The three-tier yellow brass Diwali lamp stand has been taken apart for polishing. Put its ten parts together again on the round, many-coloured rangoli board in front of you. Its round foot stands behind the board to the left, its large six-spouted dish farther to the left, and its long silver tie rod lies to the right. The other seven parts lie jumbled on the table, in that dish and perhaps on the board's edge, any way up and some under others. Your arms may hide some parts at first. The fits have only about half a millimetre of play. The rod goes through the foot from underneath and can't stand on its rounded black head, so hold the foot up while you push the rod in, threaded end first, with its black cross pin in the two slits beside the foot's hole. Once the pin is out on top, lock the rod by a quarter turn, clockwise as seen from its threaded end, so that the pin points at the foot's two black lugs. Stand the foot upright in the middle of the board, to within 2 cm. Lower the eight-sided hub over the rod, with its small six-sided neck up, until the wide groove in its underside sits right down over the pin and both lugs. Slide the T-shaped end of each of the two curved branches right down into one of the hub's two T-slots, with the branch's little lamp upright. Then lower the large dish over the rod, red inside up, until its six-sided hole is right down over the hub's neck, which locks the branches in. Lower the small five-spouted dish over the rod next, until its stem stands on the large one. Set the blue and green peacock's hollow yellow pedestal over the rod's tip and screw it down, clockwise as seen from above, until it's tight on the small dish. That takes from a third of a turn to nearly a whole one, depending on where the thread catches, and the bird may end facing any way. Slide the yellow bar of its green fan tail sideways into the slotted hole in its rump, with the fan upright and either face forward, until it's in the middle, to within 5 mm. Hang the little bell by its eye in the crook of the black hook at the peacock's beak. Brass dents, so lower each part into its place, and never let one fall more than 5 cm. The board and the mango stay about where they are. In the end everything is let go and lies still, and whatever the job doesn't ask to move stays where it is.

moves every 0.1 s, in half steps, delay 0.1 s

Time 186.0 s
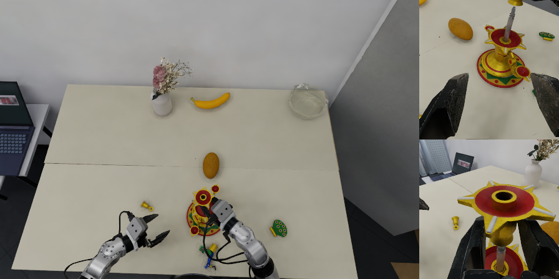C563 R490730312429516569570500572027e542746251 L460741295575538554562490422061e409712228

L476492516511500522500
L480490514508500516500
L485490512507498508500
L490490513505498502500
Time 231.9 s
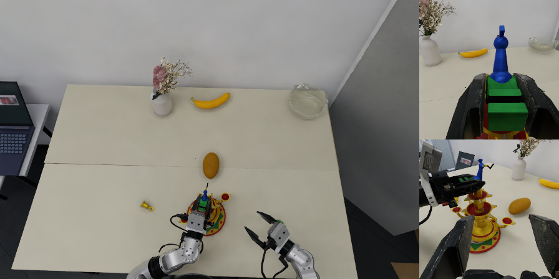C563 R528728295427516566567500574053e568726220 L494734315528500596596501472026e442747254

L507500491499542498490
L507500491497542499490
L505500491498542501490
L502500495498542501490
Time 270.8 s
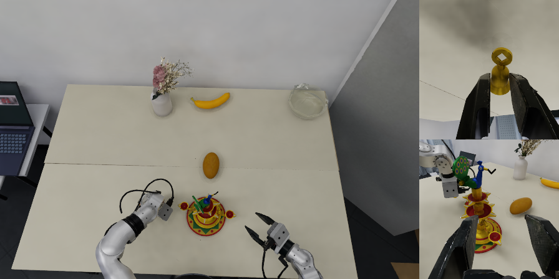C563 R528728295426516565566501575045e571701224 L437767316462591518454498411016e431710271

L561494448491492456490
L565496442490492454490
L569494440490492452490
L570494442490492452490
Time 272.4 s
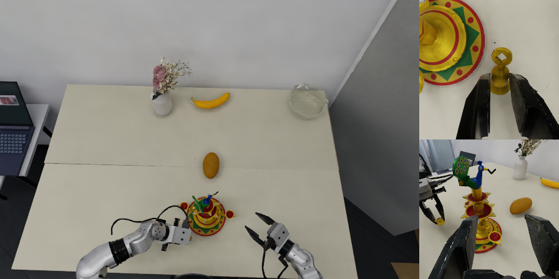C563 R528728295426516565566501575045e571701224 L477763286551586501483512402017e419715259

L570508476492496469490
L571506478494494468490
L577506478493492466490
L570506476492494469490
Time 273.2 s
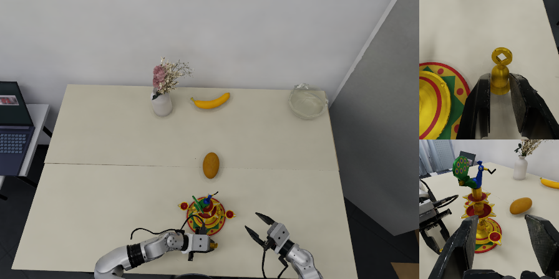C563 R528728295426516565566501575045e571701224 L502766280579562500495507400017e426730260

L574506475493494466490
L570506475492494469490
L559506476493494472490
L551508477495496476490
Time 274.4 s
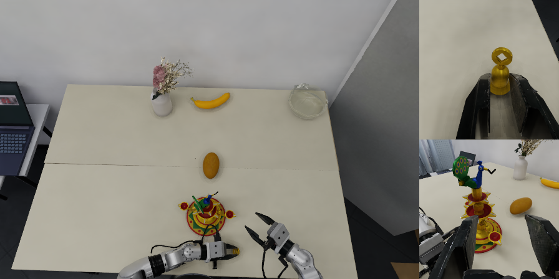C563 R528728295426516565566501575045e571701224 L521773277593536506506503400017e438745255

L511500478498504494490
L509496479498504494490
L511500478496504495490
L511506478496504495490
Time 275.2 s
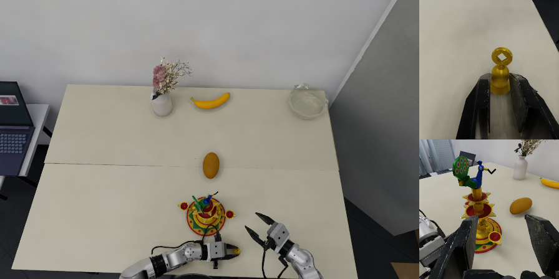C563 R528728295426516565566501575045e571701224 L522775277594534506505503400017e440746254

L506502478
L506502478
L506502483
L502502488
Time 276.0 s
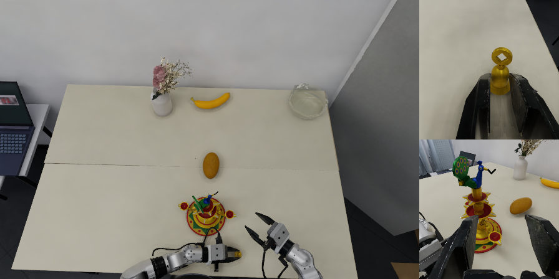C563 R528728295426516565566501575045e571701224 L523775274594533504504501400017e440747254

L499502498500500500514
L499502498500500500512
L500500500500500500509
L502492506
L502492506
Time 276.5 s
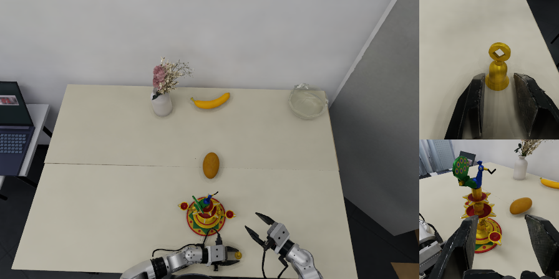C563 R528728295426516565566501575045e571701224 L522776273594535503503500400027e440747253

L502492506
R497518488499506498500 L489488504
R497534477499512498500 L475486501
R491554461499518498500 L461480498
R487562456499520498500 L455476496
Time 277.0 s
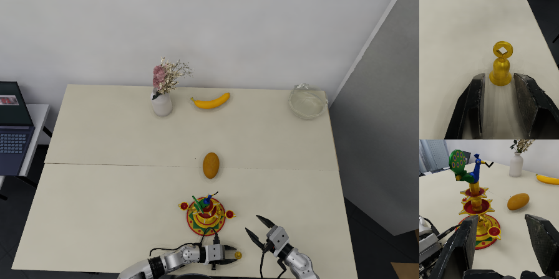C563 R528732293431517570571501570045e571703222 L519775274594535504503502400027e437746253

R485556457497518499500 L461478494
R484560455495518498500 L458468502500494494500
R485564452495520498500 L452460510500488494500
R484568448495520498500 L448454516500484494500
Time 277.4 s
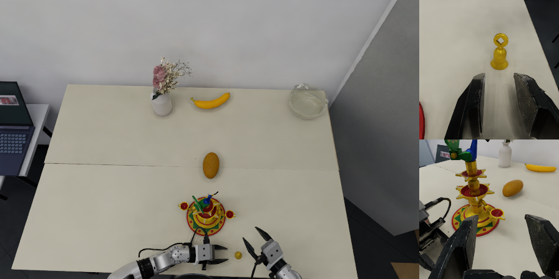C563 R528742287442519579580500560045e570709216 L511771274594534505505502400027e430742251

R482566449497518497495 L448448521501482491505
R480566450495518498495 L445446524501480491505
R482566449495518498500 L441444525501480491500
R485550461495512498500 L461456520502486493500
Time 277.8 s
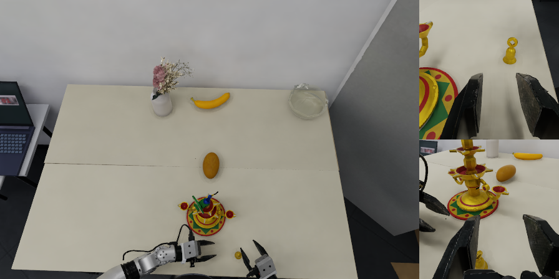C563 R526753279454521586588500547041e566718207 L500763278594532516516502401032e421736247

R485546461495510498500 L459456521502484493500
R484548459496512500500 L451454524500482494500
R484554455496516500500 L438450527500478494500
R483540464496510500500 L459458521502484493500
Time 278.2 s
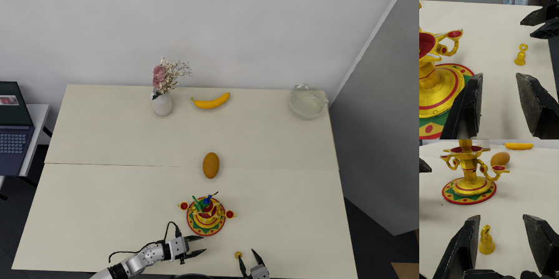C563 R526762274463522590593499538041e561725202 L492756281592529525525503403032e416729243

R484530470496506500500 L458458523502484493506
R484526472496504501500 L450454526502482493506
R486528469497506503500 L436450530502478493500e481448469
R485522474497504503500 L455458522502484493500e489466477
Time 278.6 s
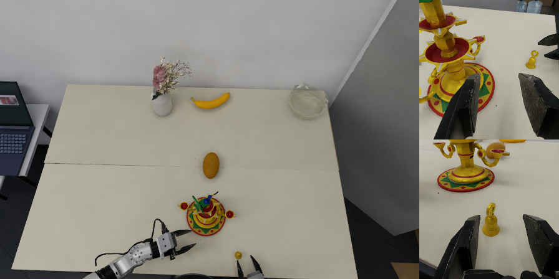C563 R525768271469524592595498532041e557728198 L483749285590527535535502407037e412721239

R486510480 L456454526504484494500
R486504486 L447450530504482494500
R487500488 L435448532502478495500
R485500489 L452458525502482495500
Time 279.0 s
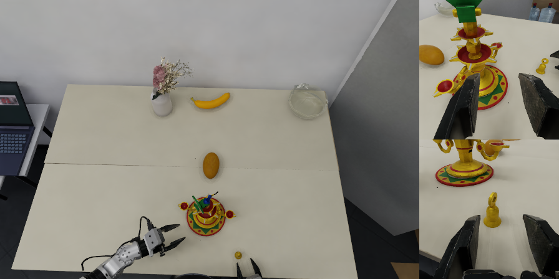C563 R525769269471524593595498530041e555729197 L474742289587524544545502411037e410712236

R485500489 L456460526502484495506
R488498492 L456462526502484495506
R492498497 L452464525503484497500
R495498498 L458466523503486497500
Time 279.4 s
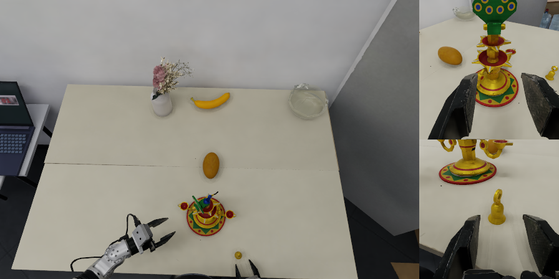C563 R524770268470525592595499531041e555729197 L466736292583522551553501415043e411703235

L465472520503488497500
L471478518503488497500
L474488515501490497500
L475492512500492500500
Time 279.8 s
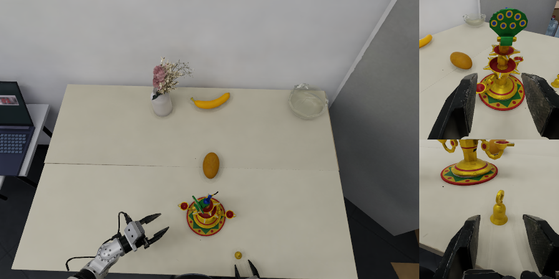C563 R523770268470525592595500531041e555729197 L462730294581518556557501418043e412696236

L477494511498492501500
L477494511499492503500
L477496511499492503500
L478496511499492503500
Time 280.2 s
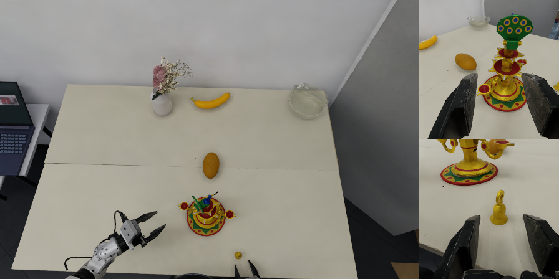C563 R523770268470524592595500531041e554729197 L460728295580517558559500419043e413693236

L482500509499494503500
L486502508
L489502504
L490502506
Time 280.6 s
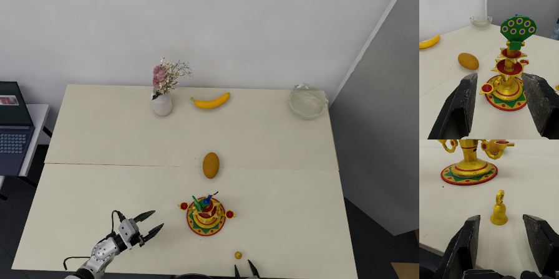C563 R523770268470524592595500531041e554729197 L459728296579517559560500420043e414692237

L490502506
L491502506
L493502505
L496502501
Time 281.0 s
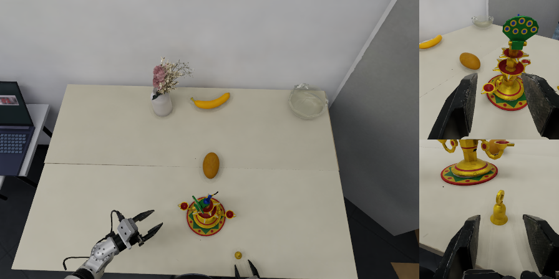C563 R523770268470524592595500531041e554729197 L458728296578517560561500421043e414692237

hold
hold
hold
hold
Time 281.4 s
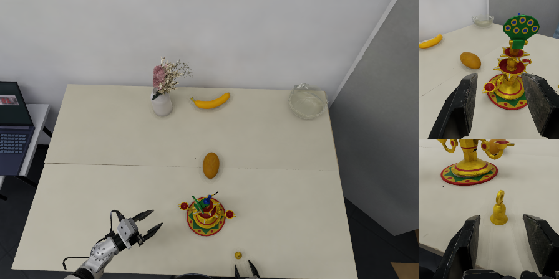C563 R523770268470524592595500531041e554730197 L458728296578518560561500421043e414691237

R495508515498498501500
R492516529496498500500
R490522534
R492522529494498500500
R494518522
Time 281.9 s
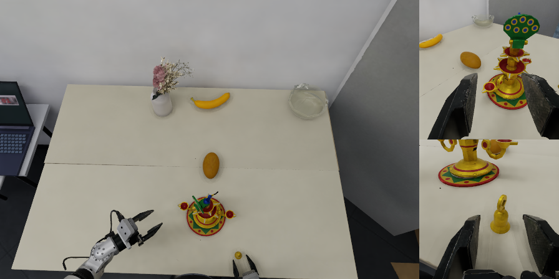C563 R522771273469525592595500532041e554733199 L457728296578518560561500421043e414691237

R498518518
R498514516
R498512516
R498508512
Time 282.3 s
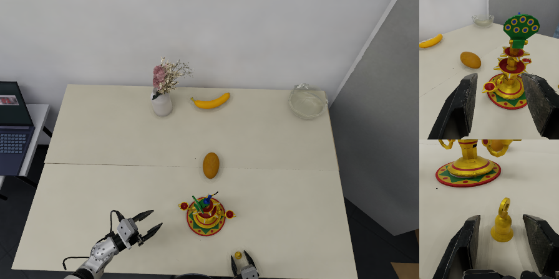C563 R520773276468526591594500533041e554735202 L457728296578518560561500421043e414691237

R502506506
R503504503
R503502503
R503502503498502501460
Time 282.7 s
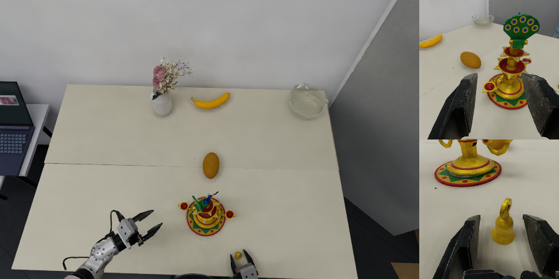C563 R520774276468526591594500533041e554736202 L457728296578518560561500421043e414691237

R503502503498502501460
R503502503500500500475
R501500504500500500485
R501500502500500500485
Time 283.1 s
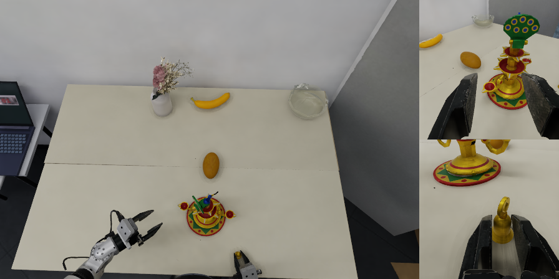C563 R520774277468527591594501533017e554736203 L457728296578518560561500421043e414691237

R500500500500500500485
R500492500
R500484500
R500472500
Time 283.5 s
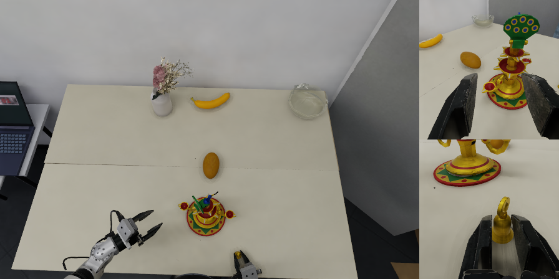C563 R520774277468527591594501533017e554736203 L457728296578518560561500421043e414691237

R501464502
R501458502
R499456503
R499468503
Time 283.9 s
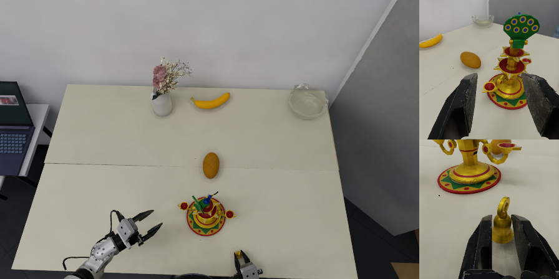C563 R520768276467528590594501534017e556733202 L457728296578518560561500421043e414691237

R499482503
R501492502
R503496501
R500496500
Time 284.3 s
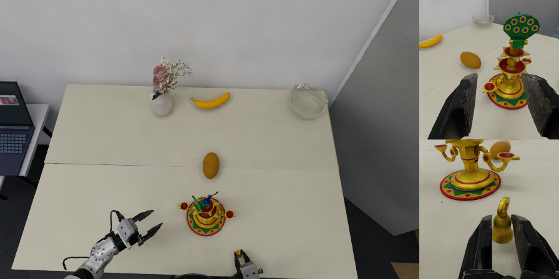C563 R520766277468527591594501533017e557731202 L457728296578518560561500421043e414691237

hold
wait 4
R497488514502494495490
R494478528502488488490
R487464548503478481490
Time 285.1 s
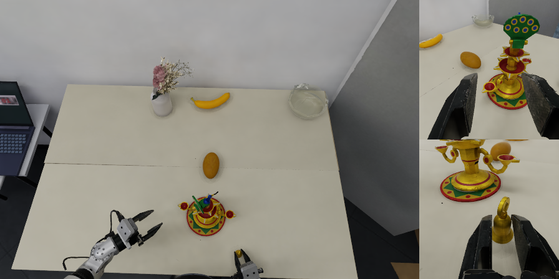C563 R520764278466527590594499535017e558731203 L457728296578518560561500421043e414691237

R485454560504474477490
R482450568504470473490
R480448568502468471490
R483448571502468471490
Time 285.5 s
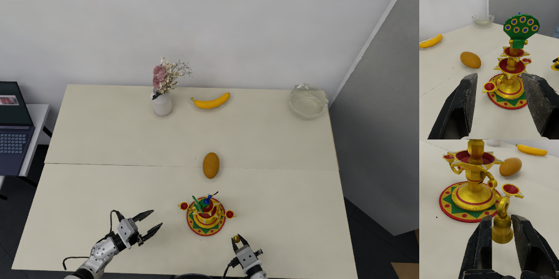C563 R517756289455529585585483550017e565730216 L457728296578518560561500421043e414691237

R485448571502468471490
R488450572502470471490
R493454576500472468490
R494454578500472468490
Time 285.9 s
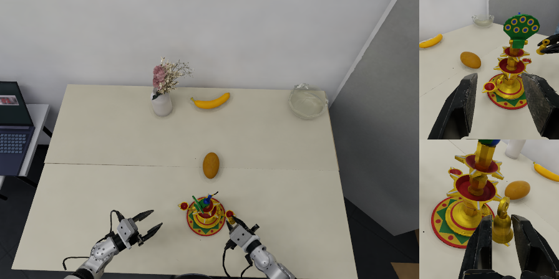C563 R512745301442534574567467567017e568726233 L457728296578518560561500421043e414691237

R496456577500472468490
R498456576501474470490
R501456577503476471490
R500462565504482477490
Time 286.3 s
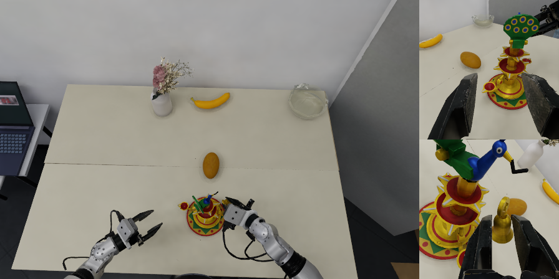C563 R508736313435544562544456578017e565720249 L457728296578518560561500421043e414691237

R499468552503488481490
R497476529503494490490
R496478517504498494490
R495480509
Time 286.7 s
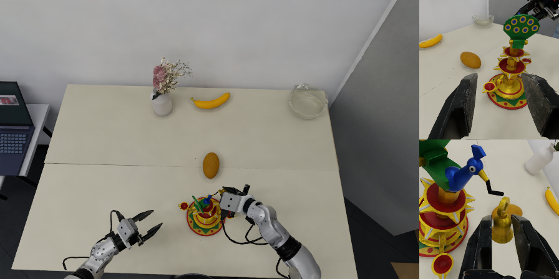C563 R506733319434552555531453582017e562716257 L457728296578518560561500421043e414691237

R490476508506502500490
R493474509507502502490
R497472510507502502490
R498470512508502503490
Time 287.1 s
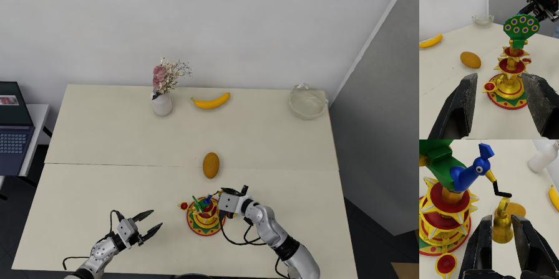C563 R505734318435553554530453583017e561716258 L457728296578518560561500421043e414691237

R498470512508502503490
R499470513510502503490
R499470513510502503490
R498474512508502503490
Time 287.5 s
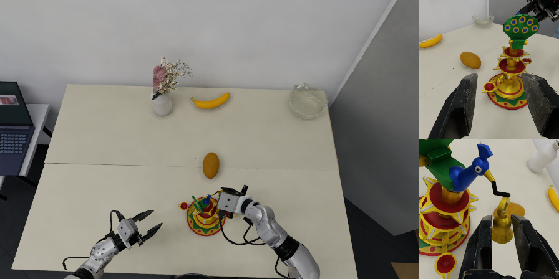C563 R505734318435553554530452583017e561716258 L457728296578518560561500421043e414691237

R501482508505502502490
R501492504
hold
hold
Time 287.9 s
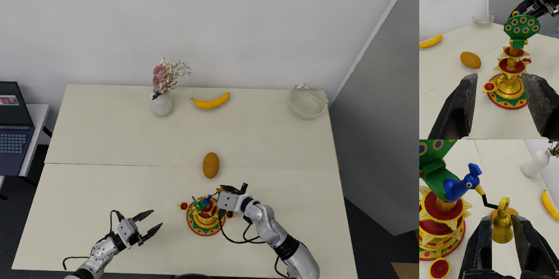C563 R504731319435551556531450581017e561715259 L457728296578518560561500421043e414691237

hold
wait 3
R499500498501498502490
R499500496
R499502496
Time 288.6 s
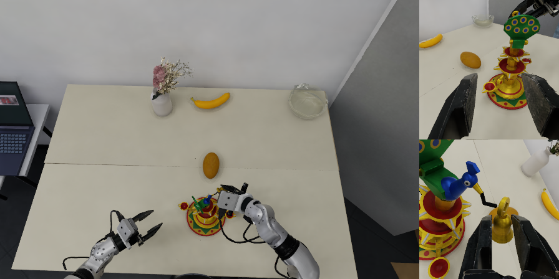C563 R505731320435550557531450581017e561715259 L457728296578518560561500421043e414691237

R499504496501498502490
R495506493
R495506493
R493508494
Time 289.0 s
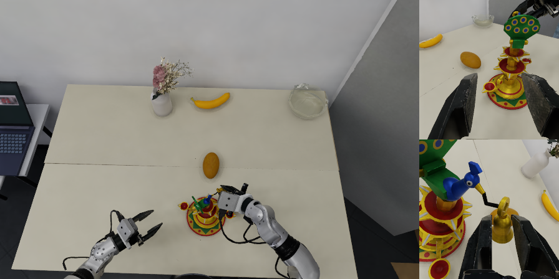C563 R504731319434550556531450581017e561716258 L457728296578518560561500421043e414691237

R493508494
R491510493
R490512491
R493512494
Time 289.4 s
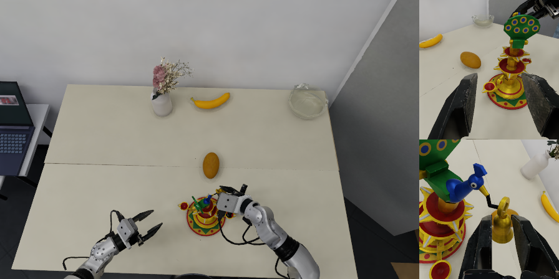C563 R504731319434549557532449580017e561716258 L457728296578518560561500421043e414691237

R495510493
R496510495
R496508495
R496508495
R496508495
R497506497
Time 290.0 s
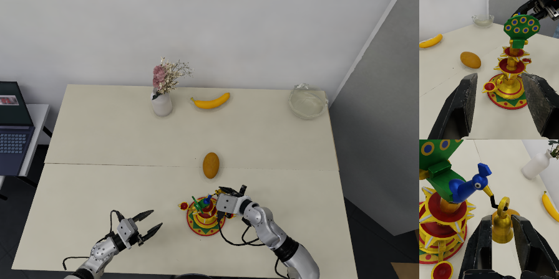C563 R503732318434549557531449580017e561717258 L457728296578518560561500421043e414691237

R497504499
hold
hold
hold
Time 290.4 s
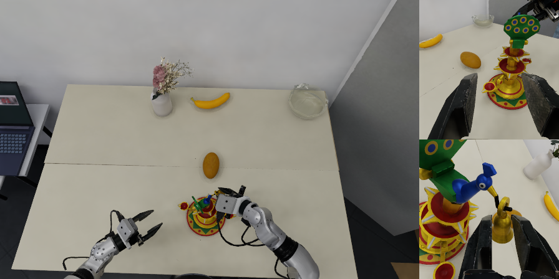C563 R503733318433549556531450581017e561717258 L457728296578518560561500421043e414691237

hold
R500500500498500505490
R499502498495500509490
R497500499494500513490
R497496499494500513490
R497496499494500513490
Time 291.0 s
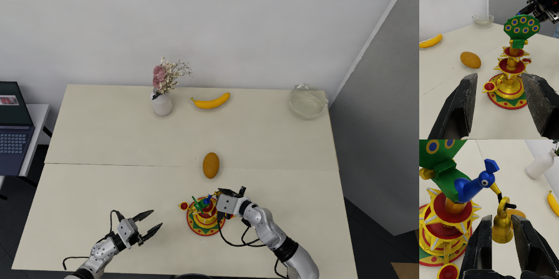C563 R503734318432548555533454582017e561718258 L457728296578518560561500421043e414691237

R497496499492500512490
R497496499493500514490
R497496499493500514490
R497496499494500513490
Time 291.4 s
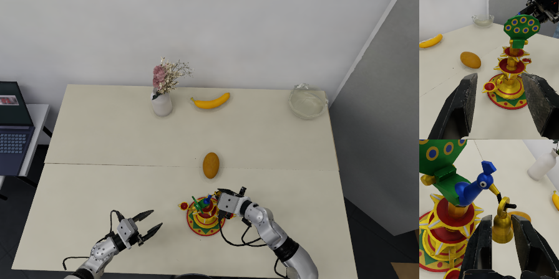C563 R502734317429546553536460584017e561719257 L457728296578518560561500421043e414691237

R497496499492500512490
R497496499492500512490
R497496499493500514490
R497498499493500514490
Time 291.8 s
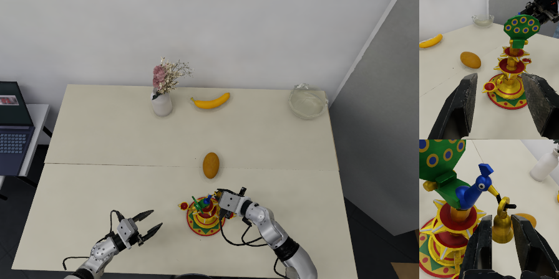C563 R502734317426543551539466586017e561721257 L457728296578518560561500421043e414691237

R497496497494498513490
R497496497494498513490
R497496497493500514490
R497498499492500512490
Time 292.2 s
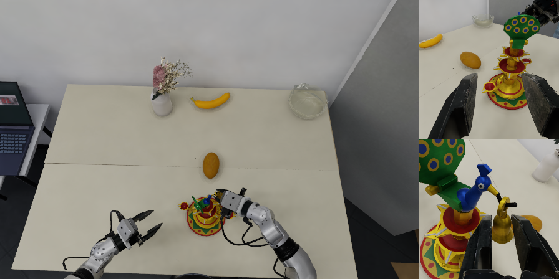C563 R501734317423540549541472587017e560722257 L457728296578518560561500421043e414691237

R497498499492500512490
R499498498495500509520
R499496498498500505520
R499496498499498503515
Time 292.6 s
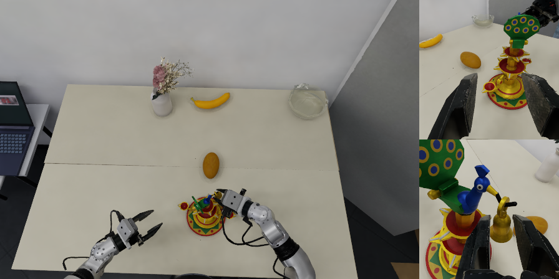C563 R501734317421538548543478588027e560723256 L457728296578518560561500421043e414691237

R500496500
hold
R498496501
R497496499
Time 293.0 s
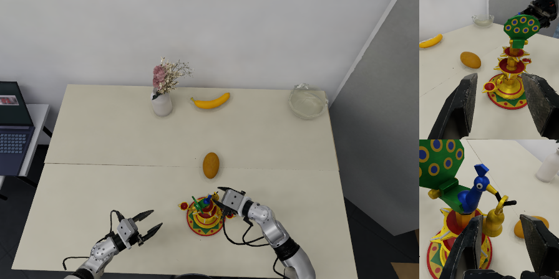C563 R501734316421538548543479588035e560723256 L457728296578518560561500421043e414691237

R509492494
R521488487
R531486479
R530486477
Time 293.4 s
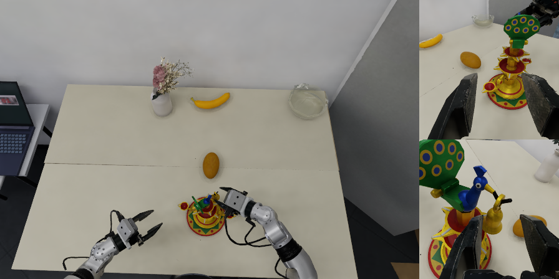C563 R503733316421537548543479588035e562722255 L457728296578518560561500421043e414691237

R526484479
R516488485
R514492486
R513494489
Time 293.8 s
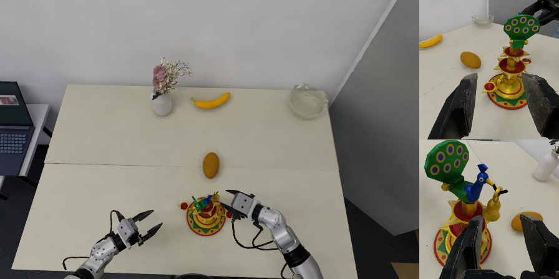C563 R508730313420537548543479588035e565720251 L457728296578518560561500421043e414691237

R515494490
R513494490
R515496490
R515496488
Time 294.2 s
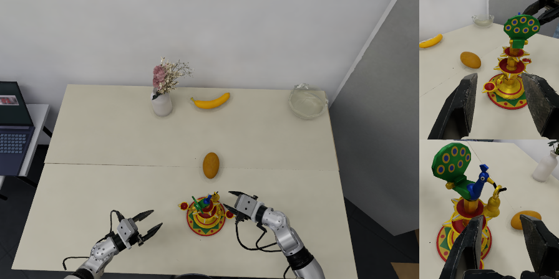C563 R510729311420537548543479588035e566719249 L457728296578518560561500421043e414691237

R510498492
R504500494
hold
R503502497
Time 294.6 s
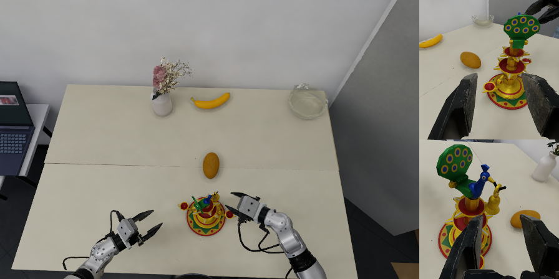C563 R511728310420536548542478588035e567718248 L457728296578518560561500421043e414691237

R504504499
R504504499
hold
hold
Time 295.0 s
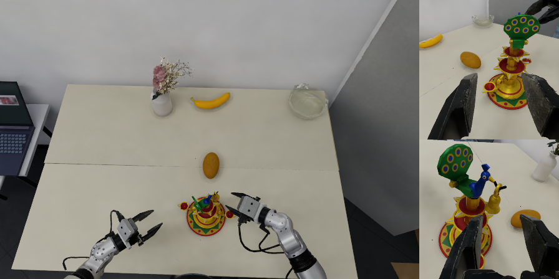C563 R511728310420536548543478588035e567718248 L457728296578518560561500421043e414691237

hold
hold
hold
hold
